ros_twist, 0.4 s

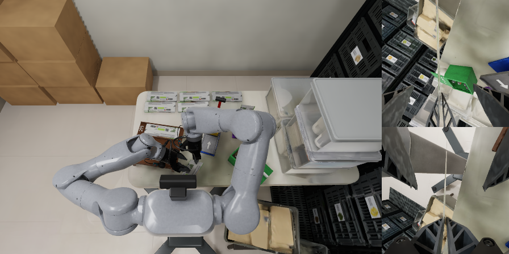R 252 -66 213, -47 -7 -88, 85 20 -48, 1. L 246 -25 212, -14 -78 -61, 86 21 -47, 75. Camera -91 -32 1212, 48 -1 -88, -1 -100 1

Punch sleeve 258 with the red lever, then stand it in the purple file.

right_twist: {linear: {x: -0.009, y: -0.002, z: -0.011}, angular: {x: 0.16, y: 0.06, z: -0.30}}
right_gripper: {position: 0.000}
left_twist: {linear: {x: 0.095, y: 0.090, z: 0.016}, angular: {x: -0.17, y: 0.16, z: 0.10}}
left_gripper: {position: 0.075}
